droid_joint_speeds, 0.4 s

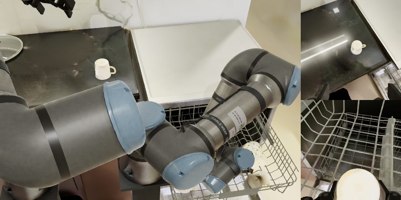R joints -149 -174 -126 45 133 -69, 237 -467 -293, 69 18 -70, 26 -96 1, 63. L joints -70 -42 -120 -87 70 41, 304 42 374, 43 -21 -88, -42 -91 1, 88. Camera -593 -97 805, 74 -11 -67, -15 -99 0

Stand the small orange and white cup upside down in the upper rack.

[0.00, 0.00, 0.00, 0.00, 0.00, 0.00, 0.75, 0.00, 0.00, 0.00, 0.00, 0.00, 0.00, 0.00]
